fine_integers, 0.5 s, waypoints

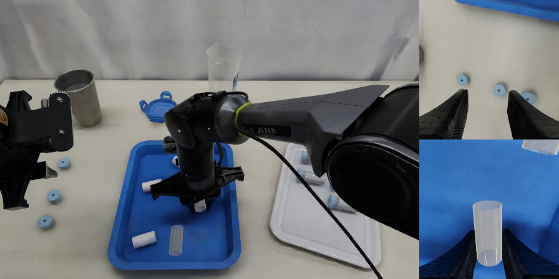R 307 3 17, -2 -2 -100, 24 -97 1, 22. L 300 241 153, 40 0 -92, -90 -19 -40, 36. Camera 19 -16 506, 68 0 -73, 1 -100 1
30686,336,1658,31060,3703,-379,2187,29984,24098,15283,-21930,18074,-4612,3640

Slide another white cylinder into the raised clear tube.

30995,-88,5620,30937,5843,397,0,29967,24107,15256,-21923,18079,-4608,3618
